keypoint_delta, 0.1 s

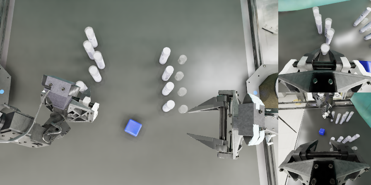R 154 524 37, -85 52 8, 9 -1 100, 48. L -144 630 144, 27 65 71, 94 -2 -34, 22. Camera 677, 4 98 21, 100 -4 0

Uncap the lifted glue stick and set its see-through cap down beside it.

R500500500500500496500500505 L489467490489500506509497499
